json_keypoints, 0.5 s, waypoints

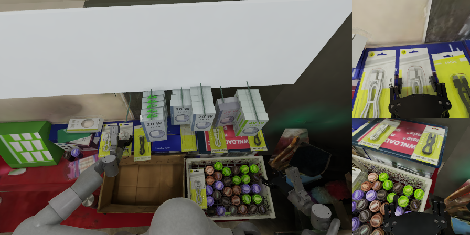R 263 -435 269, 76 30 -58, 38 -92 2, 71. L 516 308 226, 79 0 -61, 0 -100 0, 67. Camera 71 11 1237, 49 -1 -87, -5 -100 -2
{"right": {"points": [172.2, -470.8, 338.4, 246.0, -392.7, 268.4, 280.5, -476.5, 269.9]}, "left": {"points": [421.4, 308.7, 299.2, 516.3, 264.9, 226.1, 516.5, 351.4, 225.7]}}

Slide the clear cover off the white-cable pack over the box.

{"left": {"points": [421.5, 308.7, 299.4, 516.6, 278.8, 226.0, 516.2, 339.1, 225.8]}}
